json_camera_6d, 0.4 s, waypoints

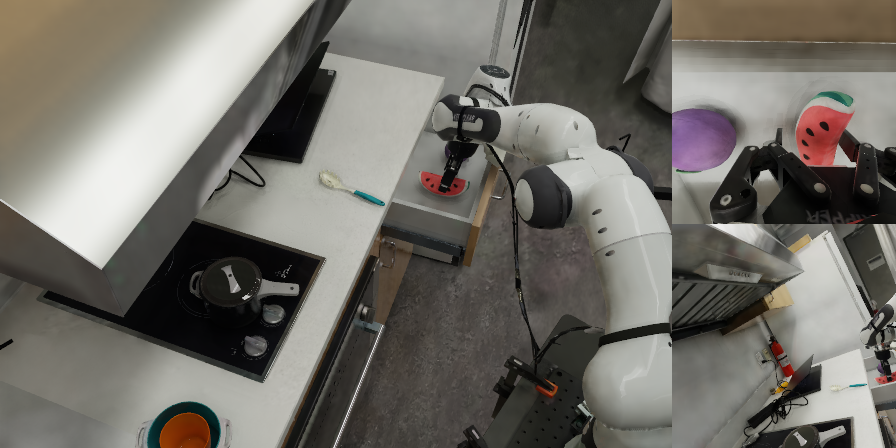R 284 -111 1656, -19 65 74, -35 65 -67, 72. Camera 1243, 0 -65 -76
{"arm": {"position": [0.284, -0.111, 1.656], "rotation": [0.918, 0.382, -0.107, -0.351, 0.655, -0.669], "gripper": 0.072}}

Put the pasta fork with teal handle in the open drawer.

{"arm": {"position": [0.289, -0.158, 1.597], "rotation": [0.921, 0.372, -0.113, -0.347, 0.655, -0.672], "gripper": 0.072}}
